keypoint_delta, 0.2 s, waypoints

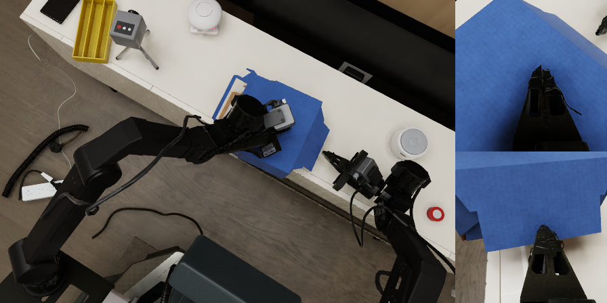R 239 803 141, -76 16 63, 64 0 77, 0. L 140 758 192, 80 54 26, 31 0 -95, 0. Camera 869, 0 98 18, 100 0 0

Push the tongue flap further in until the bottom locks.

R506497497503504504504504503 L500507495499505497499506497
